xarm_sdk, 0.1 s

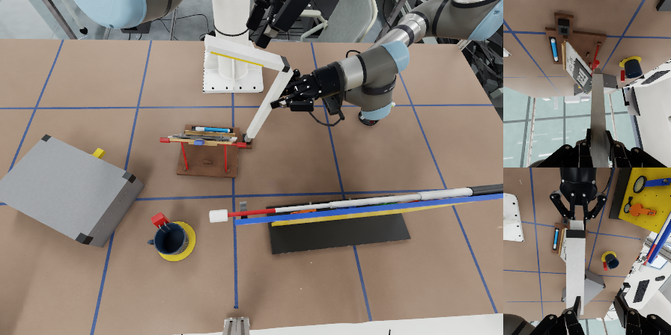R 463 48 527, 22 -45 -86, 97 21 14, 58. L 438 108 318, 17 -94 -30, 98 14 11, 27. Camera 849 3 804, -41 7 -91, 6 100 5
right.set_servo_cartesian([463.2, 47.7, 526.6, 170.6, 29.0, 97.5])
right.set_gripper_position(560)
left.set_servo_cartesian([438.3, 108.2, 318.3, 160.4, 71.1, 79.4])
left.set_gripper_position(259)

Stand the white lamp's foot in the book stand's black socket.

right.set_servo_cartesian([463.3, 47.8, 526.8, 170.5, 29.0, 97.4])
right.set_gripper_position(563)
left.set_servo_cartesian([384.7, 73.7, 259.3, 170.2, 55.9, 80.4])
left.set_gripper_position(2)
